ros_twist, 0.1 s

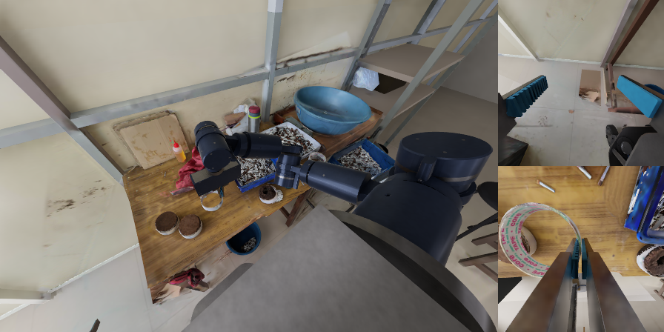R 465 -176 97, 2 -1 -100, -13 -99 0, 4. L 414 424 -108, 72 -1 -69, 0 -100 1, 92. Base. Head -38 50. Camera 139 -50 656, 51 -41 -76, -62 -78 1

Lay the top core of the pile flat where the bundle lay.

right_twist: {linear: {x: 0.000, y: 0.010, z: -0.032}, angular: {x: 0.05, y: -0.01, z: 0.00}}
right_gripper: {position: 0.000}
left_twist: {linear: {x: 0.000, y: 0.000, z: 0.000}, angular: {x: 0.00, y: 0.00, z: 0.00}}
left_gripper: {position: 0.092}
cmd_vel: {linear: {x: 0.000, y: 0.000}, angular: {z: 0.00}}
head: {pan: 0.00, tilt: 0.00}
